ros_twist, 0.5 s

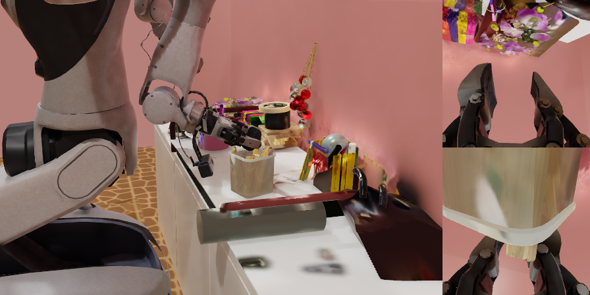R 398 -174 124, 89 -24 -39, 26 97 0, 20. L 336 354 227, 52 30 -80, -50 86 -1, 40. Camera 49 -1295 466, 22 93 -29, 97 -23 0

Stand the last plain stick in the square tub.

right_twist: {linear: {x: -0.014, y: 0.002, z: 0.047}, angular: {x: 0.07, y: 0.26, z: -0.03}}
right_gripper: {position: 0.021}
left_twist: {linear: {x: 0.000, y: 0.000, z: 0.000}, angular: {x: 0.00, y: 0.00, z: 0.00}}
left_gripper: {position: 0.040}
